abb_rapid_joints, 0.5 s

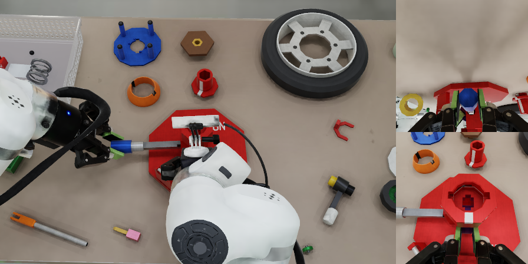R joints -34 -38 94 -147 -11 171 77, 364 6 59, 70 3 -71, 6 -100 1, 16. L joints -17 -11 -4 -154 -66 142 -58, 384 166 53, 5 -61 -79, 100 7 1, 27. Camera -13 -8 861, 47 2 -88, 2 -100 -1
T_ROB_R: MoveAbsJ [-34.1,-37.9,93.5,-147.1,-10.8,171.3,76.7], vmax, fine, tool0;
T_ROB_R: g_MoveTo 16.2;
T_ROB_L: MoveAbsJ [-16.7,-11.5,-3.9,-153.9,-65.9,141.8,-58.0], vmax, fine, tool0;
T_ROB_L: g_MoveTo 27.0;

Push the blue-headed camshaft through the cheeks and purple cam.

T_ROB_R: g_MoveTo 0.0;
T_ROB_L: MoveAbsJ [-18.0,-9.8,-5.2,-152.4,-67.3,143.3,-58.9], vmax, fine, tool0;
T_ROB_L: g_MoveTo 0.0;
